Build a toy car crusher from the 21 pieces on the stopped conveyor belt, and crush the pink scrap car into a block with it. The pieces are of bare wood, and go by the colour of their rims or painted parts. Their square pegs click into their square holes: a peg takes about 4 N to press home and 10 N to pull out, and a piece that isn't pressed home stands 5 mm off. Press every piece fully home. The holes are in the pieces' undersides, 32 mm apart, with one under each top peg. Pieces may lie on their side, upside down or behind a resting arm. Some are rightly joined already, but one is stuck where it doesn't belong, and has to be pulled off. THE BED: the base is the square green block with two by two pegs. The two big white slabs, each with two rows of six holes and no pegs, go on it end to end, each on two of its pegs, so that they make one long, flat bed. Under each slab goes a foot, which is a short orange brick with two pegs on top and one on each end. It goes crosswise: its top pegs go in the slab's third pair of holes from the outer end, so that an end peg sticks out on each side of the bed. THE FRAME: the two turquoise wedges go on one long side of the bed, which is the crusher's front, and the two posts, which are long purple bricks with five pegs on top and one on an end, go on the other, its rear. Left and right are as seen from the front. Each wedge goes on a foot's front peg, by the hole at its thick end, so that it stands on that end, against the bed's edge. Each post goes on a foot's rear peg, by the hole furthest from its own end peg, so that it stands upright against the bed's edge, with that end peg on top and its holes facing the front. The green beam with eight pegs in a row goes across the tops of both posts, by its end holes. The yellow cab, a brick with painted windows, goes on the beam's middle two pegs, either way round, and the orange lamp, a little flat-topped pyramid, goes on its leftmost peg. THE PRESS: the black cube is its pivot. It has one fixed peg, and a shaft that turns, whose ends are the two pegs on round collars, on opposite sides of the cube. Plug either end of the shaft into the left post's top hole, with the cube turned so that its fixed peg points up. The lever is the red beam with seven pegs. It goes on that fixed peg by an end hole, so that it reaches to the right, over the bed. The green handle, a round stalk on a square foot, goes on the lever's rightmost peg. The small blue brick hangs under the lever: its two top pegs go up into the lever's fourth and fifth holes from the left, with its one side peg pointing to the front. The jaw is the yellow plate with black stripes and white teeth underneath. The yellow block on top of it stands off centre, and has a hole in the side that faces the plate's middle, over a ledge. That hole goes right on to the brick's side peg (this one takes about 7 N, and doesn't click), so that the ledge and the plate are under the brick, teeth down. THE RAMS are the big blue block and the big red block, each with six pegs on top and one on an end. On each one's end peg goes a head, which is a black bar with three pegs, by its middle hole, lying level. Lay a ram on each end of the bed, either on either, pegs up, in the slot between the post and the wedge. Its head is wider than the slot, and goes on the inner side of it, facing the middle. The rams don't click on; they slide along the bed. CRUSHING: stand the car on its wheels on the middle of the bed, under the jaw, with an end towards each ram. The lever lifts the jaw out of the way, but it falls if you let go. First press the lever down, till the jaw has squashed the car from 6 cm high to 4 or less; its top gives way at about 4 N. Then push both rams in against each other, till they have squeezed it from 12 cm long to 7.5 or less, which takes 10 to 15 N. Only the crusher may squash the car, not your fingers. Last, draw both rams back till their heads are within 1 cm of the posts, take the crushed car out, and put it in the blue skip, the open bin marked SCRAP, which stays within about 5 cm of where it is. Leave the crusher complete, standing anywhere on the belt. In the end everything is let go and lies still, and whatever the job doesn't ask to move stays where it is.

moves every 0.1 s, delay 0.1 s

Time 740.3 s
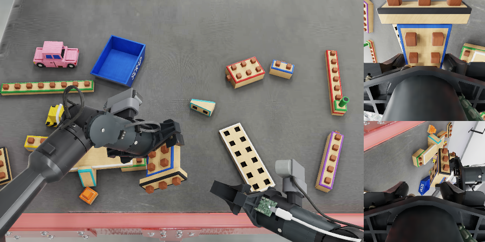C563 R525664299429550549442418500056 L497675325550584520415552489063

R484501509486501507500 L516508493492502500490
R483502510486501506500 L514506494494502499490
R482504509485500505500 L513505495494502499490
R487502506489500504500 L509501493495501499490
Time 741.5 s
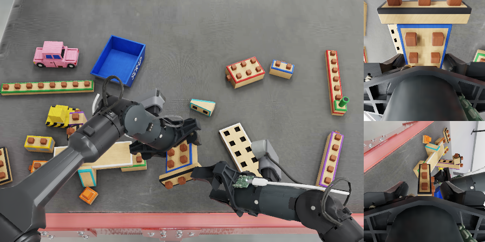C563 R516669304427558536449419527056 L505684330547587512414549486063

R495499502 L502492489497501498490
R495498501 L502492490497501498490
R496498501 L502492490497501498490
R496498501 L502492490497501498490
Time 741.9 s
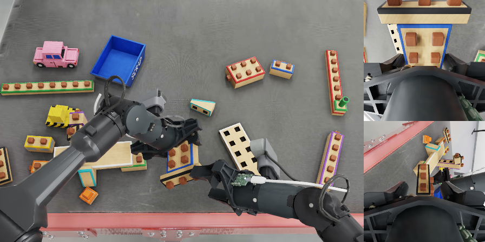C563 R515669305427558536449419528056 L506685330547587512414549486063

R496498501 L501492489498501498490
R495499500 L501492489497501498490
R495499500 L501492490498501499490
R496499500 L501492490
R496499500 L500492490
R496499500 L500492491
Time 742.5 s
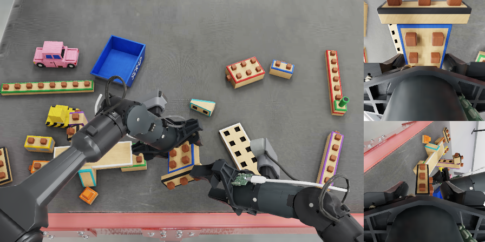C563 R515669305427558536449419528056 L506685329548587511414549485063

R496499500 L499492492
R496499500 L499492492
R496499500 L499493492
R497500499 L499493492
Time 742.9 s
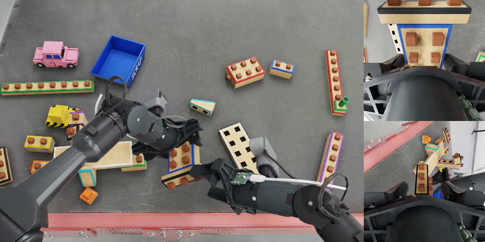C563 R515669305427559535449419528056 L506685329548587511414549485063

L499492492
L499493492
L499493492
L499492492
L499493492
L499493492
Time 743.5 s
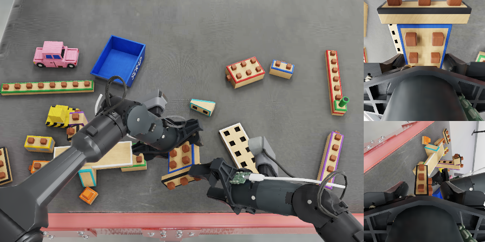C563 R514669305426559534449419529056 L506685329548587511414549485063

L499492492
L499493492
L499493492
L499492492
L499493492
L499493492
L499493492
L499493492
L499492492
L499493492
L500494494
